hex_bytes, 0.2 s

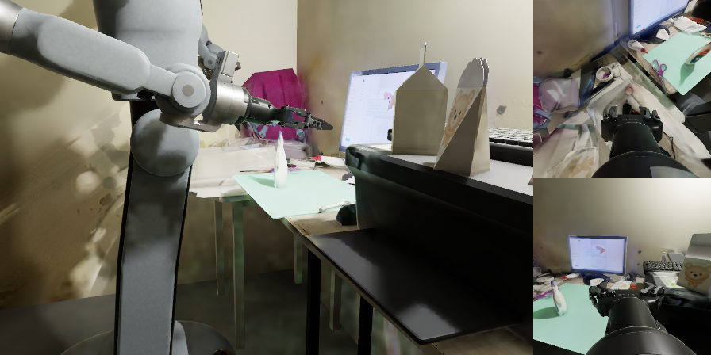R 106 72 818, 87 24 43, 45 -2 -89, 102. L -93 139 1524, 40 91 -14, -34 0 -94, 66. Camera 343, 0 22 98, 100 1 0

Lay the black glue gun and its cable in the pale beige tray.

8008008008008008000008218027B37FD8017FD5AD
